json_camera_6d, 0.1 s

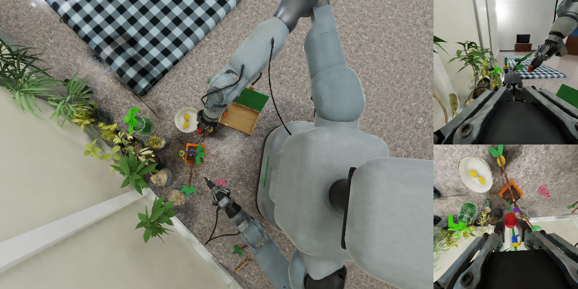R -72 -62 906, -34 41 85, 69 72 -7, 25. L -48 141 841, -66 -75 5, 75 -66 3, 0. Camera 1251, -1 -6 -100
{"right": {"position": [-0.072, -0.062, 0.906], "rotation": [0.636, -0.566, 0.524, 0.694, 0.717, -0.069], "gripper": 0.025}, "left": {"position": [-0.048, 0.141, 0.841], "rotation": [-0.012, -0.055, -0.998, 0.751, -0.660, 0.028], "gripper": 0.000}}

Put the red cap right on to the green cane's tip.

{"right": {"position": [-0.095, -0.054, 0.877], "rotation": [0.520, -0.666, 0.534, 0.804, 0.593, -0.043], "gripper": 0.018}, "left": {"position": [-0.048, 0.140, 0.841], "rotation": [-0.013, -0.054, -0.998, 0.751, -0.660, 0.026], "gripper": 0.000}}
